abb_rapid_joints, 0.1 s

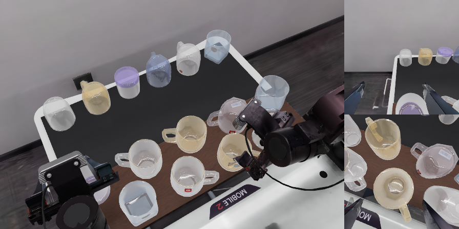R joints 86 71 41 -44 32 59, 111 -79 168, 52 19 -83, 35 -94 1, 88. L joints -7 2 2 -11 -9 3, 242 300 212, 97 3 -24, 1 -100 -8, 88. Camera -78 235 785, 48 -28 -83, -50 -87 0
T_ROB_R: MoveAbsJ [85.5,71.3,40.9,-43.9,31.8,59.5], vmax, fine, tool0;
T_ROB_R: g_MoveTo 87.8;
T_ROB_L: MoveAbsJ [-7.0,2.3,1.7,-10.8,-8.9,3.4], vmax, fine, tool0;
T_ROB_L: g_MoveTo 87.8;

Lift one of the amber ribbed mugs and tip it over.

T_ROB_R: MoveAbsJ [85.4,71.5,40.9,-43.7,31.9,59.5], vmax, fine, tool0;
